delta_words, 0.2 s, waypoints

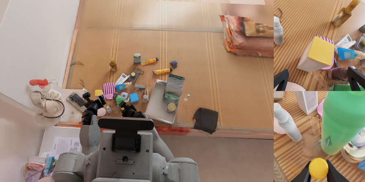R -99 1292 386, -57 66 49, 66 1 75, 22. L -273 1208 438, 1 61 80, 89 -38 27, 89. Camera 1378, 0 93 38, 100 0 0

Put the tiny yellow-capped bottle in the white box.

R right 13 up 1 away 5 tipaway 1 tipright 1 close 22 L right 0
